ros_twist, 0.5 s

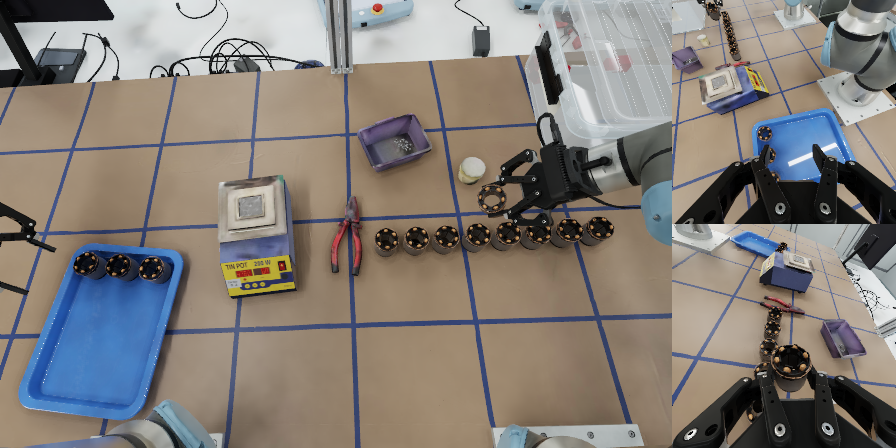R 510 -278 136, 12 66 -74, 97 9 24, 50. L 381 502 230, -17 -47 -86, -94 34 0, 70. Camera 179 -8 793, 41 4 -91, -3 -100 -6

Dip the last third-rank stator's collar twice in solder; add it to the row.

right_twist: {linear: {x: 0.015, y: -0.199, z: -0.034}, angular: {x: 0.27, y: 0.15, z: -0.44}}
right_gripper: {position: 0.010}
left_twist: {linear: {x: 0.000, y: 0.000, z: 0.000}, angular: {x: 0.00, y: 0.00, z: 0.00}}
left_gripper: {position: 0.070}
